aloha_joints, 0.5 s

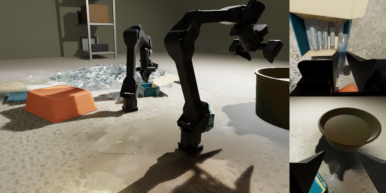R joints 1 70 74 -45 0 0, 351 -222 289, 76 1 -65, 2 -100 0, 86. L joints 44 99 75 -72 4 52, 211 418 98, -2 -13 -99, -14 -98 13, 17. Camera -483 -732 389, 49 82 -28, 86 -51 0
[0.773, 1.723, 1.309, -1.259, 0.077, 0.916, 0.20, 0.018, 1.221, 1.300, -0.786, 0.000, 0.005, 1.00]

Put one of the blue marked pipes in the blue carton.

[0.716, 1.877, 1.458, -1.272, 0.089, 0.928, 0.12, 0.018, 1.221, 1.300, -0.786, 0.000, 0.005, 1.00]
